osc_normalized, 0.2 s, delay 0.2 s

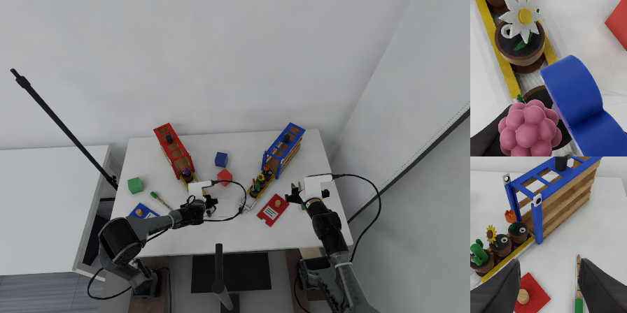R 253 -270 227, 82 7 -56, 9 -100 0, 45. L 284 107 67, 57 4 -82, 14 -99 4, 45. Camera -150 -37 1032, 56 -1 -83, -4 -100 -2

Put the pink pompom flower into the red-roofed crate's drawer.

[0.000, 0.000, 0.000, 0.000, 0.000, 0.000, 0.00, 0.002, 0.003, -0.024, 0.013, 0.019, 0.007, 0.06]
